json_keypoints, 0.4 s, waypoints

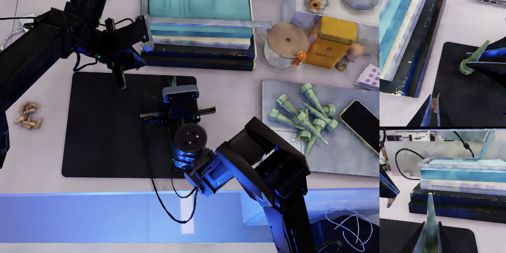R 428 -51 58, 99 16 -6, 16 -99 2, 14. L 473 26 81, 15 -70 -70, -98 -21 0, 7. Camera 1 4 849, 38 -11 -92, -1 -99 11
{"right": {"points": [310.3, -70.5, 65.5, 425.8, -34.6, 57.9, 431.2, -68.0, 58.6]}, "left": {"points": [454.6, 109.1, 165.0, 459.4, 22.7, 80.8, 485.7, 28.4, 80.7]}}

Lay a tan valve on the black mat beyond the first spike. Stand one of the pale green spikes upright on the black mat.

{"right": {"points": [310.5, -71.3, 61.5, 424.2, -24.3, 53.6, 433.3, -80.2, 54.7]}, "left": {"points": [454.7, 109.0, 165.0, 462.7, 23.4, 80.7, 482.3, 27.6, 80.6]}}
